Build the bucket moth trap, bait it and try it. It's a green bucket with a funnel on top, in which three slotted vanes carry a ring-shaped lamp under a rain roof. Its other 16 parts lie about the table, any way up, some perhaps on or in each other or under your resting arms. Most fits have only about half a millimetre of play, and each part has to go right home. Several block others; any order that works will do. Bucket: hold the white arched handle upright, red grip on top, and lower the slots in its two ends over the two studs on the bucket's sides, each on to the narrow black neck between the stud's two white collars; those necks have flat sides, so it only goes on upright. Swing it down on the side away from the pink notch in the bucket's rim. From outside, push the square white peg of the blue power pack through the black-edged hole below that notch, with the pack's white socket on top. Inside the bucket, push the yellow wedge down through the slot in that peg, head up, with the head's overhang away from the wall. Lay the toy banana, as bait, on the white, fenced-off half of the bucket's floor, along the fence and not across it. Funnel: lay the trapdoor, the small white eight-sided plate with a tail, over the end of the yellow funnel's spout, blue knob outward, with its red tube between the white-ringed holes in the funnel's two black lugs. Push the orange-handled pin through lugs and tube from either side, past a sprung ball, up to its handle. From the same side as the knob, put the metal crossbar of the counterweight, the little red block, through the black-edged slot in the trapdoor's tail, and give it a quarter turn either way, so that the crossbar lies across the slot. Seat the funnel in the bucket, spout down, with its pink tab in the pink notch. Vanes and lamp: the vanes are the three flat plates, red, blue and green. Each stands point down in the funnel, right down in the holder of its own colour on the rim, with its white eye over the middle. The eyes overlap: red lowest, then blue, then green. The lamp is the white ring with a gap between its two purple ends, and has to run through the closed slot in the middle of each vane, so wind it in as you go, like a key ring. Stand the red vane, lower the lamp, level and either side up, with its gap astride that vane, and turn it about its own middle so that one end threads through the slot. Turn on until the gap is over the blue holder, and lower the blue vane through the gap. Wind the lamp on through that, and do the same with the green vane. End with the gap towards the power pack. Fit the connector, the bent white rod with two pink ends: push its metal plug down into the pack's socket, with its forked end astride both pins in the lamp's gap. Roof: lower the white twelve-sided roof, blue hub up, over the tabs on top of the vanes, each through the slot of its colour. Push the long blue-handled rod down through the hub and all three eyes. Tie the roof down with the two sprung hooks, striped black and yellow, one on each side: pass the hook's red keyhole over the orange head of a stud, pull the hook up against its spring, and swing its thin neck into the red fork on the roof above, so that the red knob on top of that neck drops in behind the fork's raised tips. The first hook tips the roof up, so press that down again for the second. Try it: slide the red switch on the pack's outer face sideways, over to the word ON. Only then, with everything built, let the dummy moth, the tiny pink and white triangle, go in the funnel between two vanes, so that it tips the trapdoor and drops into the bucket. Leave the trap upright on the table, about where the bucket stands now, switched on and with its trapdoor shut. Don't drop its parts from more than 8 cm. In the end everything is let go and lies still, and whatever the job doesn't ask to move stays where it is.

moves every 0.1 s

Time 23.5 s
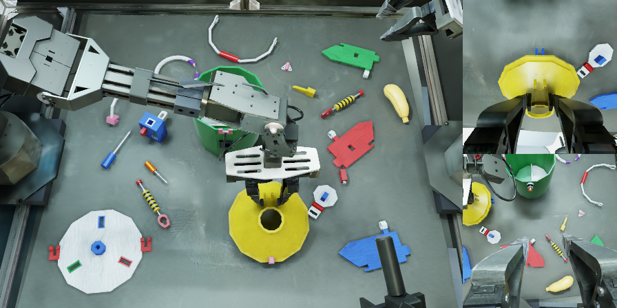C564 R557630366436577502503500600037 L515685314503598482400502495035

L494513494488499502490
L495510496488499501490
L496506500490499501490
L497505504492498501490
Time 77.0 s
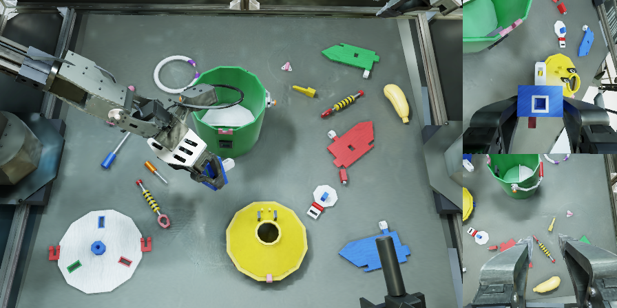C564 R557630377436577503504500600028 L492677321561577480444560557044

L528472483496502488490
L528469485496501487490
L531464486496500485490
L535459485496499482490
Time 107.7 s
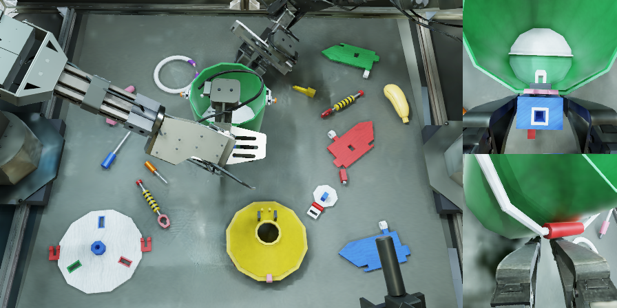C564 R498694383438550439426438525009 L495690345504587549400501506057

R504501511
R503501508
R501501502
hold
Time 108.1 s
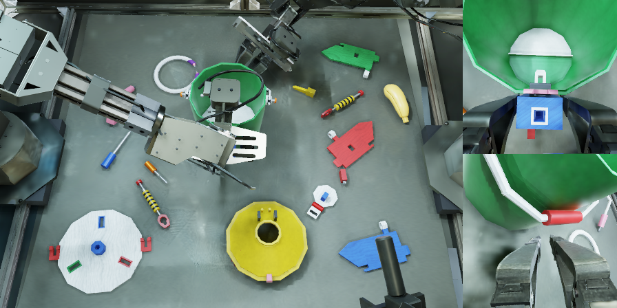C564 R499694386437550441426438527009 L495690345504587549400501506057

hold
R509494507500501498500
R518487514500501497500
R522483514501505492524 L500487493
R523484511502509486524 L499473486500501499500
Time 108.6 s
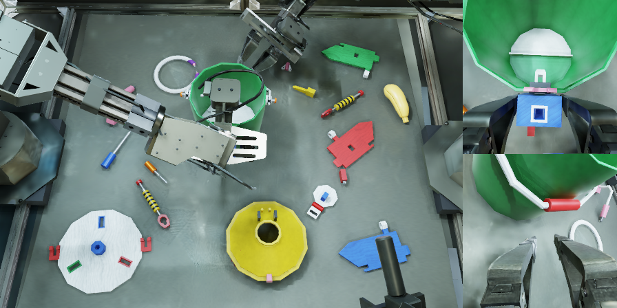C564 R503692390438553443424442529019 L495689345504587549400501506057

R514489503502507489514 L499476488
R511493498502506491500 L498470491501503495500
R510495496502506490500 L498464494502505491500
R510494496502507489500 L496459496502506490500
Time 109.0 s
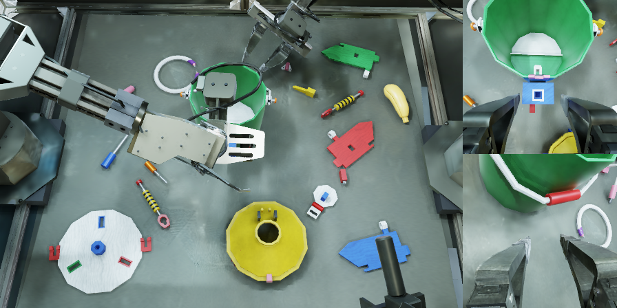C564 R509689392441564451420455539033 L495677340512586549401508510057

R510494493503508489500 L493459497503507488500
R511494492504510488500 L492460502503508485500
R508495493504508491500 L493469503503507488500
R509495492504509490500 L492474505504509488500
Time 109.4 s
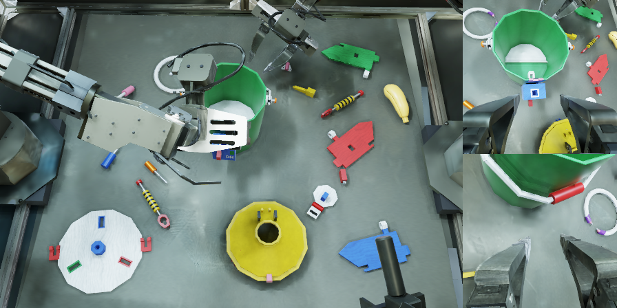C564 R512688391444573460420465548033 L493664339530581550405524518057

R512495493504512488500 L491476505505511486500
R514494492505515488500 L489477504506514484500
R514493492507515489500 L488481503507516485500
R515494493507516491500 L488486502507517486500
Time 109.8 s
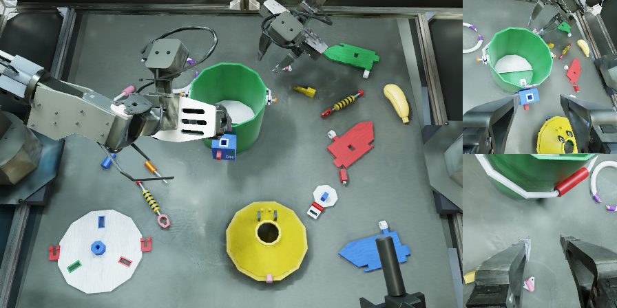C564 R516686390449581472425474561033 L491656340551572548414540532057

R517495492507516491500 L488490503507518486500
R517496493507518493500 L487493503507519487500
R518497494507518494500 L486496502507519488500
R518498494507518496500 L485498502506519489500
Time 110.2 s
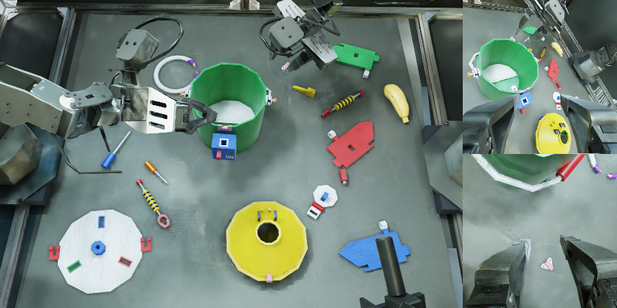C564 R523684389452588493443475578033 L486649341575555537434554552057

R519499495507518497500 L484500501506520490500
R518500494506518499500 L483499503506519490500
R519501494506519500500 L481500506506519490500
R519503494505519502500 L479499506506520491500
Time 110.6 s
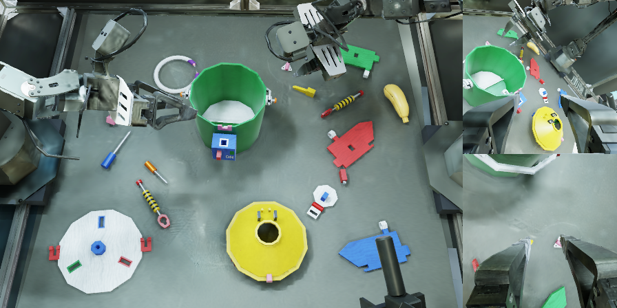C564 R530683387454588510465472589033 L481645340590540519459561567057

R519504493505518503500 L478499505507520493500
R519505493504518506500 L476499505509520496500
R519506492503517507500 L473500504510520498500
R519508492502516509500 L480498502509516498500
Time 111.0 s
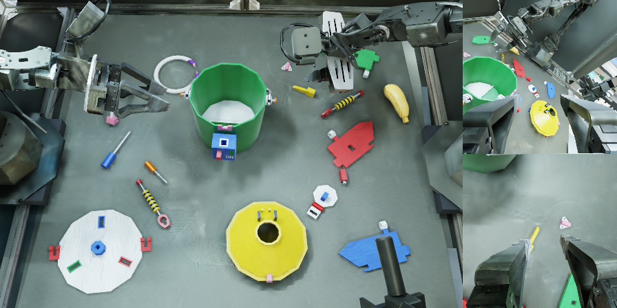C564 R537684386451584525493468594033 L473639342596528499484558580057

R512507493501508505500 L486503501507511502500
R504505495 L489511502507506508500
R508507494500505504500 L483511504512509511500
R514510494498512508500 L478506506518511513500
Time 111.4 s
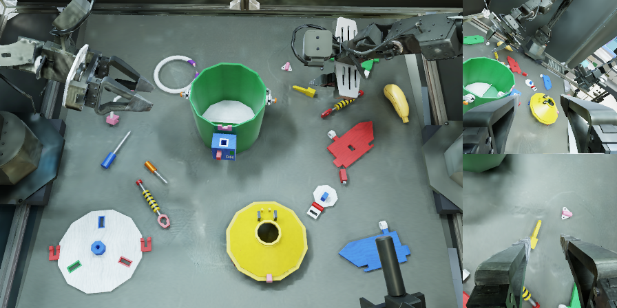C564 R541685385449581530506469595033 L467638341594532490492551585057

R517511492497514511500 L478500509519511515500
R518512492495513511500 L481497506518510516500
R518512492494513511500 L482498505516509517500
R518513494492513511500 L484497505515508518500
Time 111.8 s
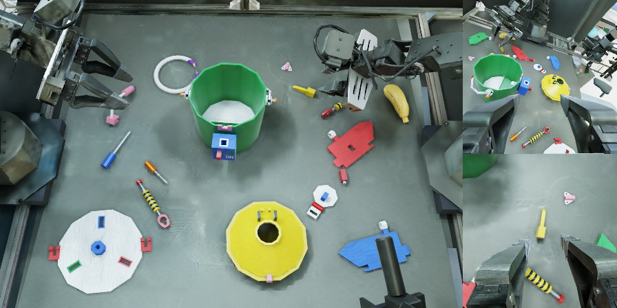C564 R546688382444576534525476594033 L460636341587547486497533594057

R518515495491514511500 L485497507515507518500
R513516497490513510500 L486496507515506519500
R509517499491510509500 L487496506514505518500
R506515499495505505500 L493500504509504514500
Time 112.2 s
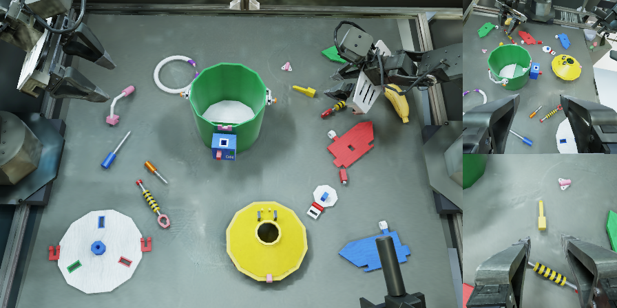C564 R550691382439570536545494589033 L453633343575566491500513599057

R502515499498501501500 L496500503507503510500
R498514499 L499500503505502508500
R496513500499499499500 L499500502505502507500
R495512501 L500501501504501507500
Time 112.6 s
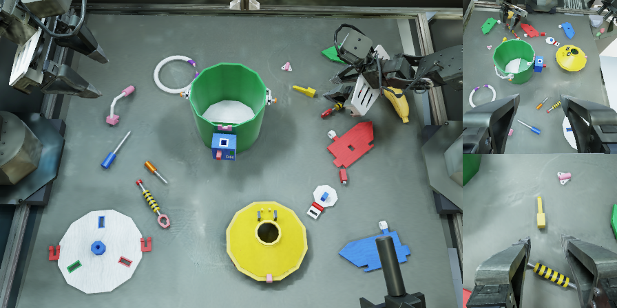C564 R550695382439571536547496588033 L451631344569572495502506600057

R494510501 L500501502504501507500
R493508502 L500501501504502507500
R494508502500499500500 L501501501503501506500
R495506501 L502503501502501505500
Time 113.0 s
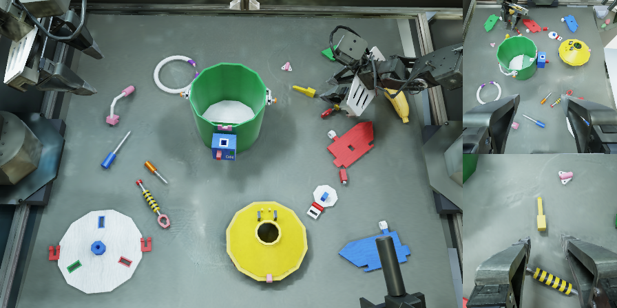C564 R549697383439571535547497588033 L449630345566575497503501600057

R496503500 L503504500501501504500
R497503500 L504504500500500503500
R498503499 L505505500
R498503499 L505505500
